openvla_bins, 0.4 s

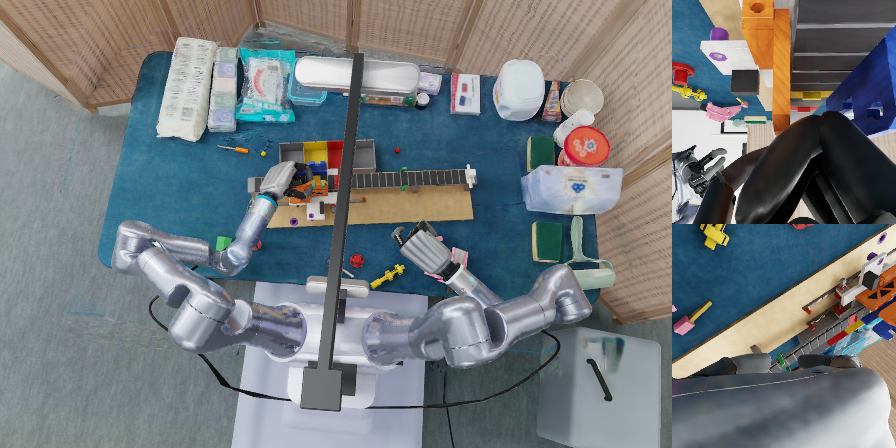R 181 20 1191, -26 -36 90, -85 -35 -39, 25, tips -11 100 117, -23 128 134, -28 81 85, -45 82 78, -63 85 73. L -61 -103 1250, 86 11 49, -4 -96 28, 7, tips -6 95 112, 14 110 142, 16 84 79, 34 89 74, 51 87 66. Camera 1304, 0 -29 -96

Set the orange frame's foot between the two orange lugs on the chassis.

128 128 128 128 128 128 77 128 128 128 128 128 128 128 128 128 128 128 128 128 128 128 131 128 128 128 128 128 0 128 128 128 128 128 128 128 128 128 128 128 128 128 128 128
